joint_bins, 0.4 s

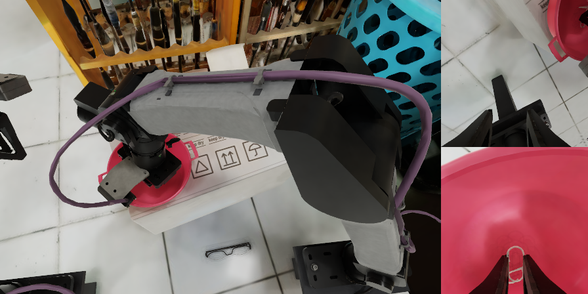R joints 59 129 97 -57 -8 -76, 203 73 34, -10 10 -99, 71 71 0, 11. L joints -1 83 71 -84 14 23, 215 267 174, -11 -23 -97, -38 -89 26, 27. Camera 25 -19 539, 42 -10 -90, -11 -99 6

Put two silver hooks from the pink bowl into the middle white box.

127 119 134 118 130 169 18 128 128 128 128 128 128 80
